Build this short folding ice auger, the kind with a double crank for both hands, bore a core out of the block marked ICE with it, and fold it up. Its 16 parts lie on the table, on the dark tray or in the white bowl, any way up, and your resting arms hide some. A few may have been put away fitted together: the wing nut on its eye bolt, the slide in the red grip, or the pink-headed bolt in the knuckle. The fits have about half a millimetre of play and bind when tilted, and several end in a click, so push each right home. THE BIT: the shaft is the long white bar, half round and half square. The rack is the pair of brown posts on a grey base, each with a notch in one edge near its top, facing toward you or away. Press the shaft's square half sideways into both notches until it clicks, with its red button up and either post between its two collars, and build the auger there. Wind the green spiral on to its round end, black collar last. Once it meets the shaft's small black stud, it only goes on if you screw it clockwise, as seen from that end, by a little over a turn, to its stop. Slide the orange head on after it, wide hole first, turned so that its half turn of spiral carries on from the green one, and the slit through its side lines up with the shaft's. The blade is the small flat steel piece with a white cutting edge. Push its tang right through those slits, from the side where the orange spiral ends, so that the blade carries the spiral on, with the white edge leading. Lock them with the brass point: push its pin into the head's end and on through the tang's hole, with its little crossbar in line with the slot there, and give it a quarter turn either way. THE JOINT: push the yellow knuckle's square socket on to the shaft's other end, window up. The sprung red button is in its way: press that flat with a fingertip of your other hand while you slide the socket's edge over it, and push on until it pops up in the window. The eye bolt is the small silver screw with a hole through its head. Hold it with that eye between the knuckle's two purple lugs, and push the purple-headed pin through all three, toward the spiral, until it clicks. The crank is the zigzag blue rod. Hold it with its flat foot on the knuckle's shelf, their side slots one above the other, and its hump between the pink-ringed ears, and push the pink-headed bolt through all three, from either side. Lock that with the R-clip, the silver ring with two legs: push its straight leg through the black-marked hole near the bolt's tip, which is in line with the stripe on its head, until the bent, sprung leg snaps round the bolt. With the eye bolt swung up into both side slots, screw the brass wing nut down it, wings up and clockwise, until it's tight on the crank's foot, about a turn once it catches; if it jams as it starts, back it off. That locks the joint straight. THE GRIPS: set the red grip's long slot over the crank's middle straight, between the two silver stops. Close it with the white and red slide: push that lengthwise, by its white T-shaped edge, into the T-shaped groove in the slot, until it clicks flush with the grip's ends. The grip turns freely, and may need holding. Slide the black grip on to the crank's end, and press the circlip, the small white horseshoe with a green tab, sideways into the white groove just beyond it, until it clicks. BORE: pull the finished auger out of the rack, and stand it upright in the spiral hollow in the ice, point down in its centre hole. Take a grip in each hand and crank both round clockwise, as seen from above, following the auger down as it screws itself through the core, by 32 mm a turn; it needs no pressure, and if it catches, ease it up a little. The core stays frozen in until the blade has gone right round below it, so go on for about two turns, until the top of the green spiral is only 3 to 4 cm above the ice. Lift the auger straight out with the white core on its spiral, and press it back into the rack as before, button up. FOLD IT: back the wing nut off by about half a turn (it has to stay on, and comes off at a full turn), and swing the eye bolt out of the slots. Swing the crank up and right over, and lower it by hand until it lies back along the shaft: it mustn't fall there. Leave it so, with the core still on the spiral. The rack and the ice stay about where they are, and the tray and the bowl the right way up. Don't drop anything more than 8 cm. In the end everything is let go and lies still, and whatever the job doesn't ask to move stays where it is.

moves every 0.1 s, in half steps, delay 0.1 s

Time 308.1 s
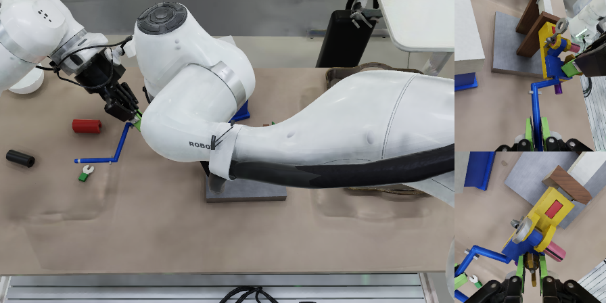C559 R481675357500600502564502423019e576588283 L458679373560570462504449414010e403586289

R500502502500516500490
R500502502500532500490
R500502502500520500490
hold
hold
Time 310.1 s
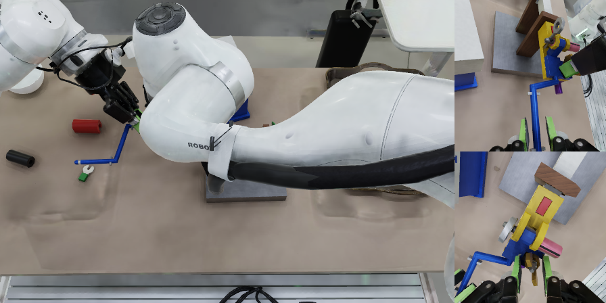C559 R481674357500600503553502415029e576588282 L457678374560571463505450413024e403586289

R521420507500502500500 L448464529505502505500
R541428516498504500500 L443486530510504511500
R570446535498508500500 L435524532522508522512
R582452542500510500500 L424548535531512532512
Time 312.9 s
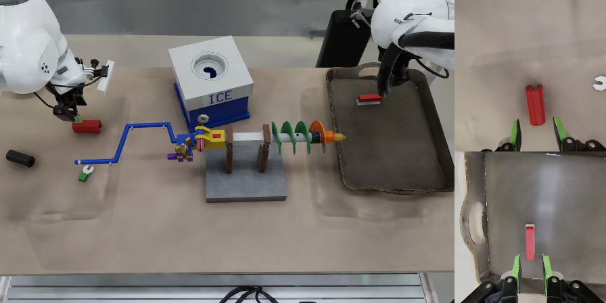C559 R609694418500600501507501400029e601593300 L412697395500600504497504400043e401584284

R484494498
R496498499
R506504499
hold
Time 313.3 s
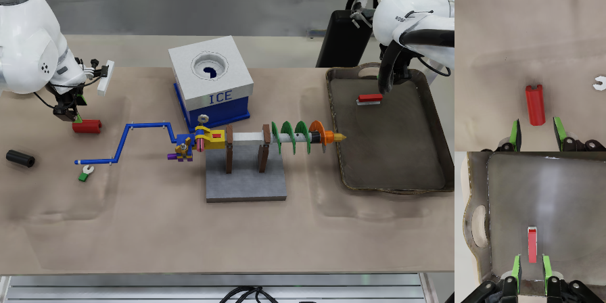C559 R608693417500600501508501400029e601593301 L412697395500600504497504400043e401584284

R498498501
R498500501
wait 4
R500526500 L500526500
R502548500 L500550502498502501500
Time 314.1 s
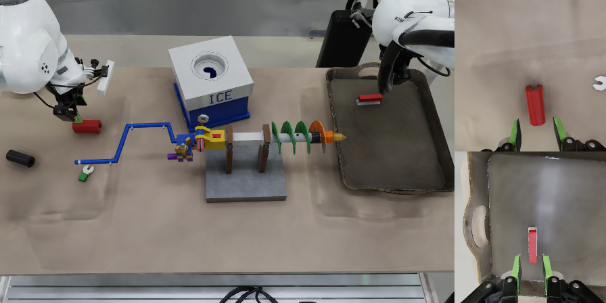C559 R607694418500600501508501400029e601594302 L412698395500600503497503400043e401584285

R500544500 L501544504
R500530502 L501530506
R500522500 L501520502
R500532500 L500530500
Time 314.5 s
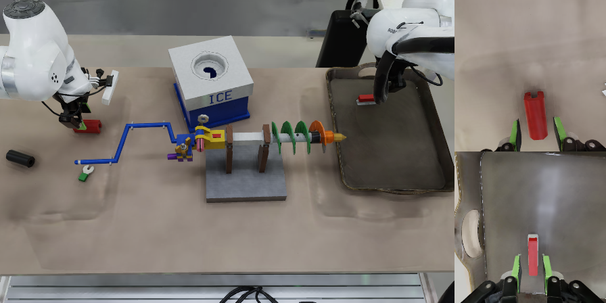C559 R607702418500600501508501400029e601596304 L412706395500600502496502400043e403586288

R500526500 L501524502
R498514500 L501514502
R499512498 L500512502
R499516498 L500518502
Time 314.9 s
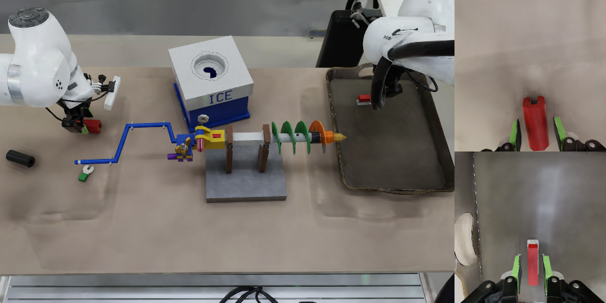C559 R607706418501600501508501400029e601597305 L412710395500600502496502400043e404587290

R500516500 L500518502
R500514502 L500514502
R498514500 L500512502
R498512500 L501510502
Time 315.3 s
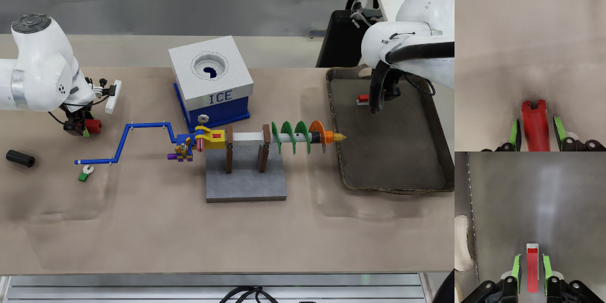C559 R607709418501600501508501400029e601597306 L412713395500600502496502400043e404588292

R498504500 L502504500
hold
hold
hold
hold
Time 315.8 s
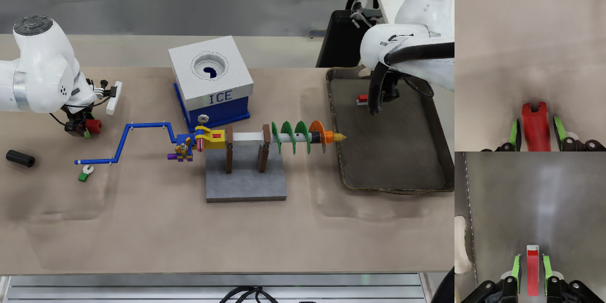C559 R607710418500600501508501400029e601598307 L412714395500600502496502400043e405588292

hold
hold
hold
R502500499500502502500
R504502499
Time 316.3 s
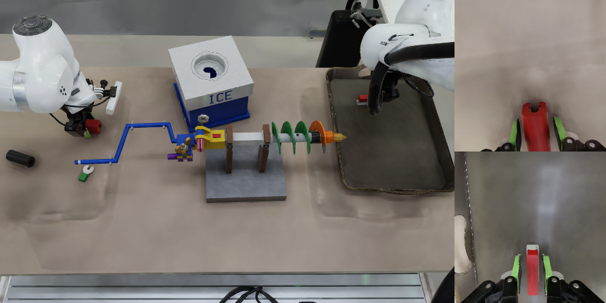C559 R607710418500600501507501400029e601598307 L412714395500600503496503400043e405588292

R504502499
hold
hold
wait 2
R500500500500500502471 L500500500500500500460
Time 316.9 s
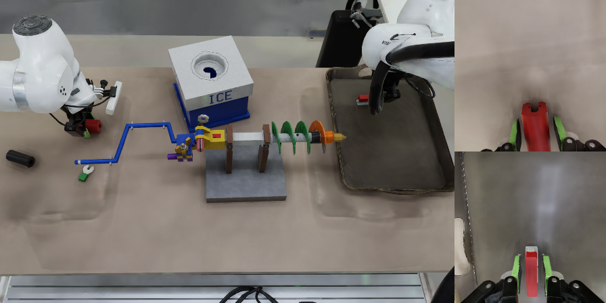C559 R608710418499600501507501400029e601598307 L412714395500600503496503400043e405588292

R500500500500500502471 L500500500500500500460
R500500500500500500474 L500500500500500500460
R500500502498500500485 L500502500500500500469
R500500500498500500486 L500502500500500500469
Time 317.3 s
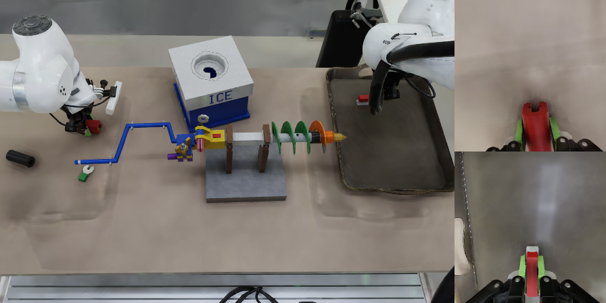C559 R607710418499600501507501400014e601598307 L412714395500600503496503400031e405588292

R502500500500500500486 L500500500500500500469
R502500500500500500486
hold
hold
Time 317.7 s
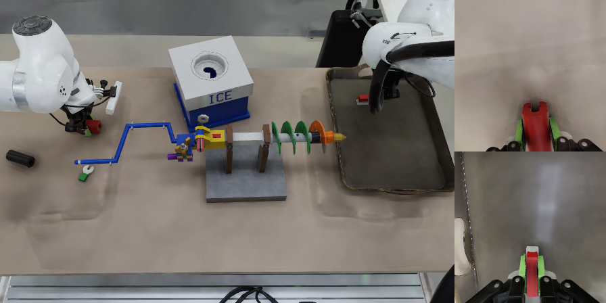C559 R608711418499600500507500400014e601598307 L412714395500600503496503400031e404588292

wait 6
R500478500 L500478500
R500454500 L500456500
R500438498 L500440500
R501444496 L498442500
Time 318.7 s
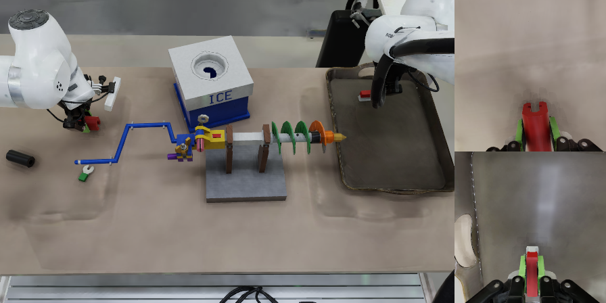C559 R608704418499600500507500400014e601597305 L412709395500600503495503400031e403587290

R500474498 L498470500
R498494500 L500490500
R498504500
hold
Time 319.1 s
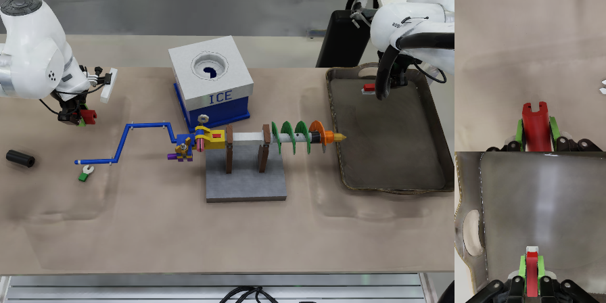C559 R608699418498600500507500400014e601595303 L412703395500600503496503400031e402585287

hold
hold
hold
hold
hold
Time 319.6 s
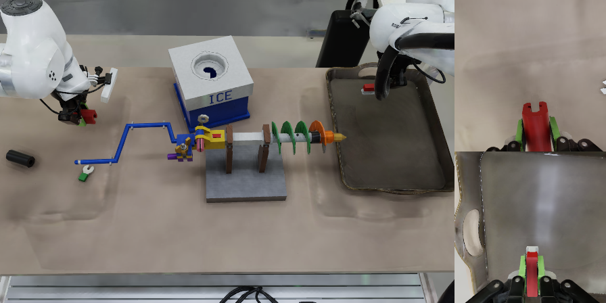C559 R608699418499600500507500400014e601594302 L412703395500600503496503400031e402585286

hold
R465474481505496505490 L528462486
R433450463510494511490 L558424473498498500490
R411436450511492515490 L577400463
R419444452509492513490 L569410463498496500490
R422450458509492513490 L570426465
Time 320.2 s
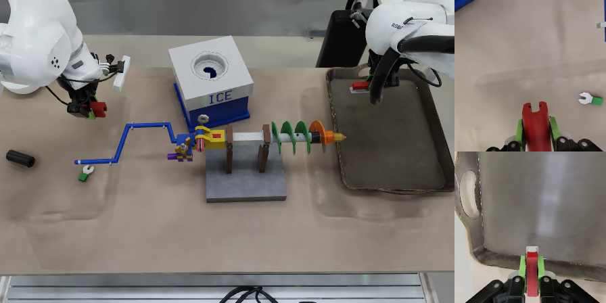C559 R592688410490599507512508401014e600587289 L426686389501600502498502400031e400582278

R418446458511492513490 L577426461500498502490
R419442454511492513490 L584430459500496502490
R422446455511492513490 L584438459498496501490
R420446456511492513490 L588450458498496500490
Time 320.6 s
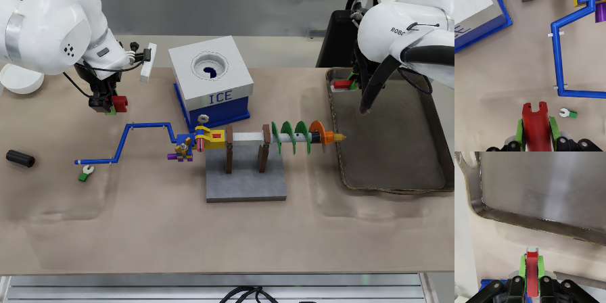C559 R575675400481597514517517403014e599582275 L444671381501600501500501400031e400580272

R420444458511492513490 L595456457498494500490
R422444458511492513490 L570486465
R420444458512492511490 L542512479
R420444456512492511490 L509536496
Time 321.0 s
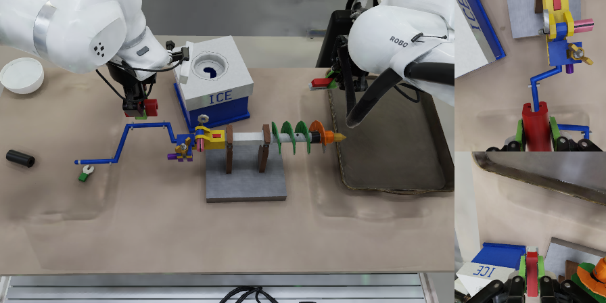C559 R560664393473594520520526406014e599580264 L459666374501600500502500400031e402580270

R420444456512492511490 L504542501
R422444457511492513490 L500526500
R420444458512492511490 L500508500
R418444458514494512490 L500496500
